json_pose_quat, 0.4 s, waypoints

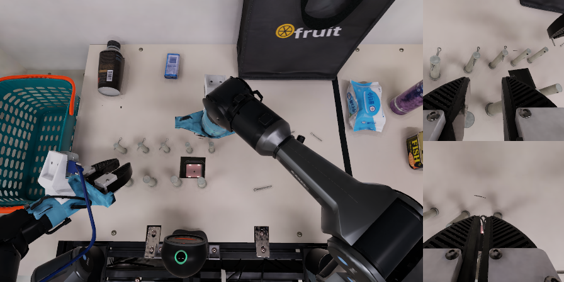R 307 -10 102, 14 15 -98, 4 -99 -15, 5. L 218 196 112, 63 -51 -58, -31 -86 41, 32. Camera 107 -24 691, 29 1 -96, 1 -100 -1
{"right": {"position": [0.307, -0.010, 0.102], "rotation": [0.076, -0.995, -0.014, -0.070], "gripper": 0.005}, "left": {"position": [0.218, 0.196, 0.112], "rotation": [0.261, 0.887, -0.065, 0.375], "gripper": 0.032}}

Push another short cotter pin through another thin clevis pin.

{"right": {"position": [0.314, 0.002, 0.108], "rotation": [0.098, -0.980, 0.165, -0.057], "gripper": 0.001}, "left": {"gripper": 0.033}}
